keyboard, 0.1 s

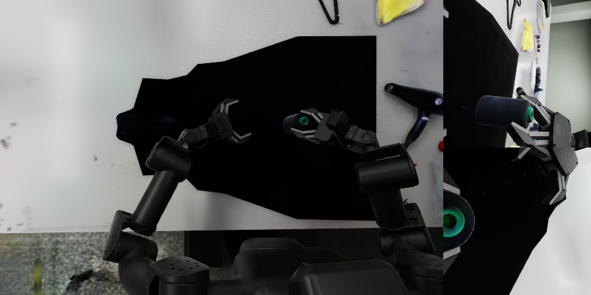R 321 788 79, -62 71 34, 49 0 87, 59. L 155 818 99, 90 26 35, 37 0 -93, 107. Camera 968, 9 100 0, 100 -9 0

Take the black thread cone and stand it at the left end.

R> a11 f1 w5 q1 x41 L> d5 f2 e1
